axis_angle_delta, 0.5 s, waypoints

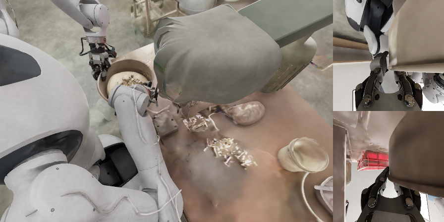R 353 27 149, 52 42 -75, -56 83 7, 6. L 206 204 141, -38 -47 -80, 67 -73 11, 6. Camera 175 -337 771, 25 35 -90, 82 -58 0

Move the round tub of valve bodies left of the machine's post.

right position: 8.4 4.1 1.3; rotation: 0.07 -0.12 -0.99 12.9; gripper: 0.0
left position: 12.3 5.9 0.2; rotation: -0.08 0.02 -1.00 12.7; gripper: 0.0
